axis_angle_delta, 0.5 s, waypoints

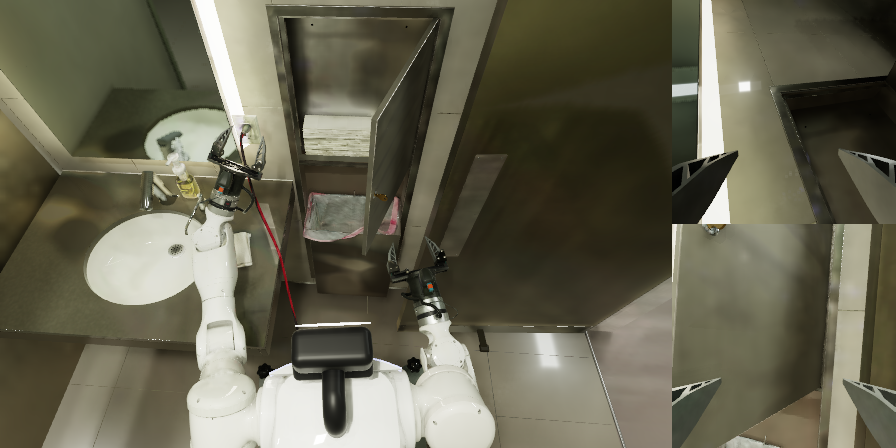R 421 -201 211, 96 18 20, 17 -98 8, 84. L 667 219 378, 59 -42 69, -29 -91 -30, 83. Camera -110 -8 1101, 56 0 -83, -3 -100 -2

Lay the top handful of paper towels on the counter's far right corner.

left position: 1.5 -5.2 -3.2; rotation: 0.92 0.15 0.36 20.9; gripper: 7.5
